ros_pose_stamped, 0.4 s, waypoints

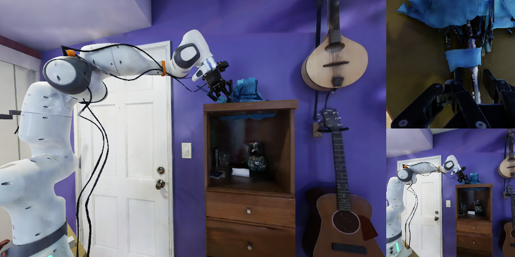R 551 -454 411, 48 -31 -82, -16 -95 26, 36. Camera -59 -650 289, 83 55 -1, 55 -83 -1
pose: {position: {x: 0.5507, y: -0.4537, z: 0.4114}, orientation: {x: 0.954, y: -0.046, z: 0.258, w: 0.148}}
gripper: {position: 0.0357}

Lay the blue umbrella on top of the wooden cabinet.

pose: {position: {x: 0.4975, y: -0.4209, z: 0.5030}, orientation: {x: 0.953, y: -0.045, z: 0.260, w: 0.147}}
gripper: {position: 0.0868}
